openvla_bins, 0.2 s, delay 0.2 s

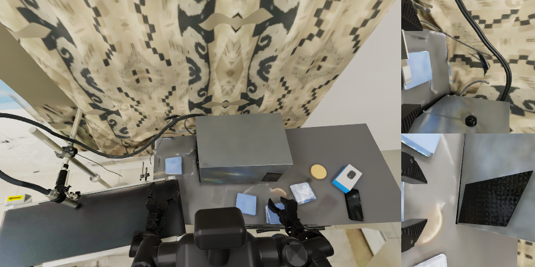R 417 370 1209, -9 -27 96, 99 -14 5, 57. L -189 258 1181, 10 -70 71, 100 7 -7, 108. Camera 1298, -2 -49 -87

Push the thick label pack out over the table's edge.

128 136 124 128 128 128 132 128 128 128 128 128 128 255
